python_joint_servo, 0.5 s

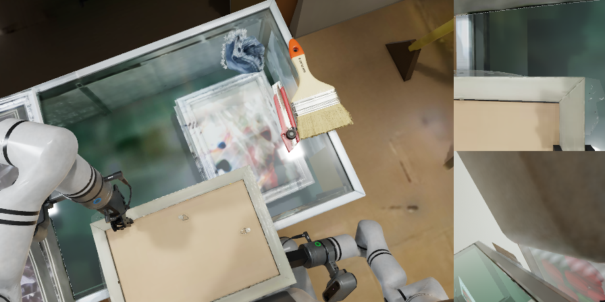R joints -9 123 -97 -38 -62 -110 -25, 131 -10 -42, 17 93 33, 43 -37 82, 61. L joints -87 -69 140 51 70 107 -304, 332 190 29, -25 0 -97, 97 -1 -25, 25. Camera 248 1 755, 18 -7 -98, -36 -93 0
right.servo_j([-0.158, 2.145, -1.691, -0.667, -1.075, -1.924, -0.434])
right.gripper.move(0.061)
left.servo_j([-1.525, -1.211, 2.438, 0.884, 1.225, 1.868, -5.313])
left.gripper.move(0.025)

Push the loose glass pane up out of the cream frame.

right.servo_j([-0.063, 2.223, -1.817, -0.520, -0.965, -1.899, -0.554])
right.gripper.move(0.062)
left.servo_j([-1.523, -1.214, 2.437, 0.887, 1.223, 1.868, -5.313])
left.gripper.move(0.015)
